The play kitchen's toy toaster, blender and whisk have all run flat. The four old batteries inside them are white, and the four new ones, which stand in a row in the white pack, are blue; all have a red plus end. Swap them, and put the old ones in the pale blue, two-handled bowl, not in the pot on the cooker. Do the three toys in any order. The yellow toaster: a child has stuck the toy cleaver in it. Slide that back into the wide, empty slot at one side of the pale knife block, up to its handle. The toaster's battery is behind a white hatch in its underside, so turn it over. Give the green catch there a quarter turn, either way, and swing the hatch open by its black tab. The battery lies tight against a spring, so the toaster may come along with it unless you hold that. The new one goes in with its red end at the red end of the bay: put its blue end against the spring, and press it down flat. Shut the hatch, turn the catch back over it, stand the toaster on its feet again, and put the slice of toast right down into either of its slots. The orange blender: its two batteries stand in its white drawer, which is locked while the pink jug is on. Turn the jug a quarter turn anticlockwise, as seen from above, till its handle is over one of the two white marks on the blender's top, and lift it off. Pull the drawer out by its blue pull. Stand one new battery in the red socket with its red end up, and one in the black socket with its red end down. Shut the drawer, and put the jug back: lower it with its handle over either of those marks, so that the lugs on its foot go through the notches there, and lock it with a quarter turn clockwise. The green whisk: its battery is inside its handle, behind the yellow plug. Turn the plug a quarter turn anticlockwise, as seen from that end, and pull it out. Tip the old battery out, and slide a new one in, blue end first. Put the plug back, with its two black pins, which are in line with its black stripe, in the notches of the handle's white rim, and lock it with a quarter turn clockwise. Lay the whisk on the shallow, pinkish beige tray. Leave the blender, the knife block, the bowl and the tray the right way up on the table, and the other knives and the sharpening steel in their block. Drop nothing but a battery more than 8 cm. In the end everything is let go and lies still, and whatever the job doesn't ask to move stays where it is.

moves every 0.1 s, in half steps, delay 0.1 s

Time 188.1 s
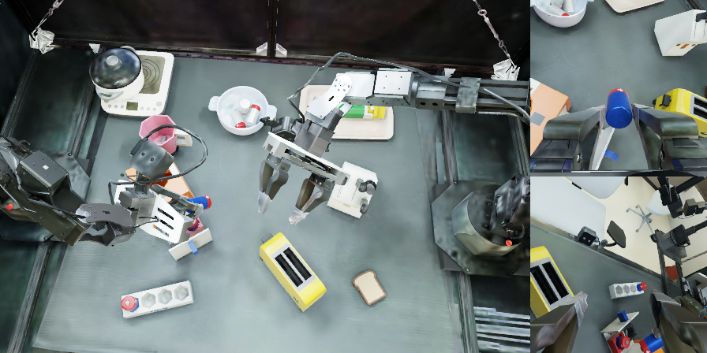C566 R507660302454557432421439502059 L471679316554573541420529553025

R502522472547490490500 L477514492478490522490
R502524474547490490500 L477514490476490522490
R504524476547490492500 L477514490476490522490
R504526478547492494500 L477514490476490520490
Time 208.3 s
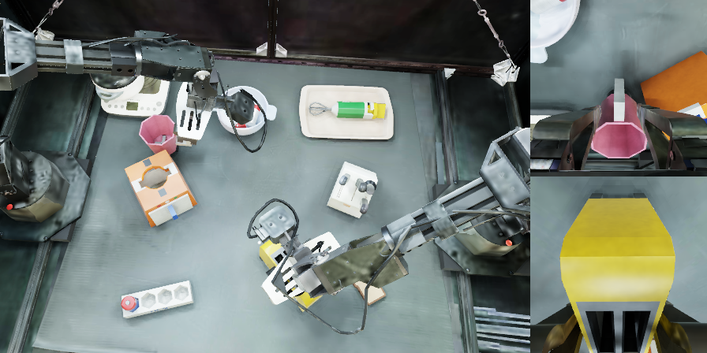C566 R514706293477593527419497441048 L463694364480598500506501600036

L504496496
L504496498
L502496500
L502496500
L502496500
L502498500
L502498500
hold
L500510500
L498518502502500500500
L494526502
L490530499
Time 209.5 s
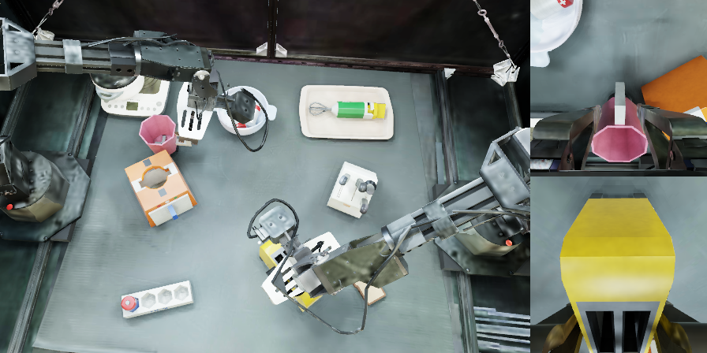C566 R514706293477593527419497441048 L464695365482598501506500600036

L488530499
L488530499500498506500
L486530499500496506500
L486530497500498506500
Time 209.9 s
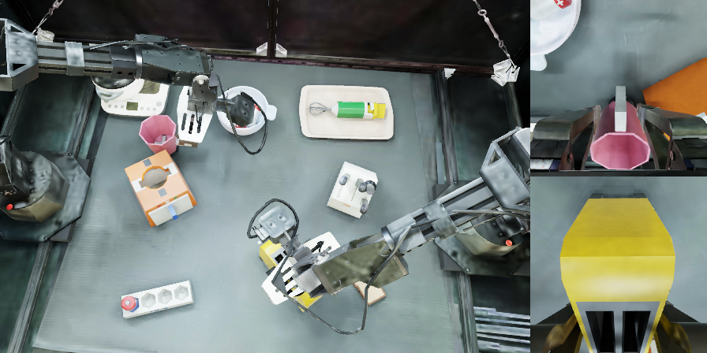C566 R514706293477593527419497441048 L463698365482598501506500600036

L488524499
L490518499
L490516499
L490514497
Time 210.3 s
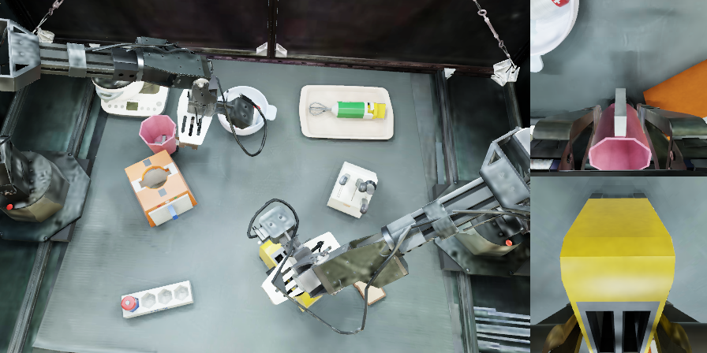C566 R514706293477593527419497441048 L463699365482598502506500600036

L490514497
L490514497
L492510499
L494506500
hold
